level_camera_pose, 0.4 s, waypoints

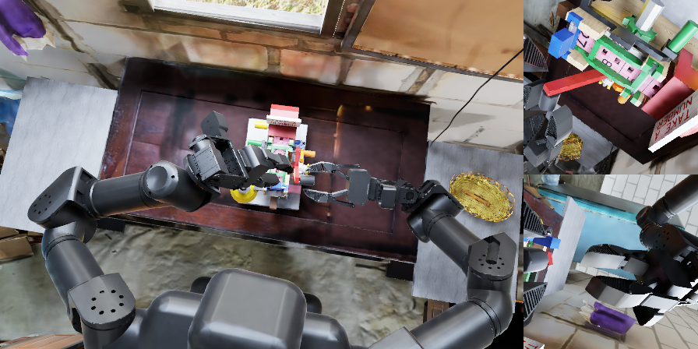R 109 1131 208, -99 0 12, 11 -31 94, 42. L 45 1082 215, 63 77 3, 67 -57 47, 37. Camera 1376, 0 98 19, 100 0 0
R527783302401500512511469594042 L511771304563577503567443547037

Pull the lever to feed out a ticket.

R527783302401500512511469594029
